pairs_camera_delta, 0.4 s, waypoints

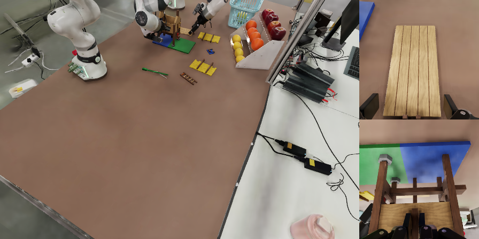R -99 -624 1321, 28 -29 91, -92 -36 17, 13. L 89 -707 1537, -61 30 74, 31 -76 57, 89. Camera 862, 6 -57 -82

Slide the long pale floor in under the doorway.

R: rotation rx=-0.3 ry=+0.1 rz=-0.3 grip=+1 | L: position x=-2 y=+4 z=+9 rotation rx=+0.0 ry=-0.2 rz=+0.0 grip=+1
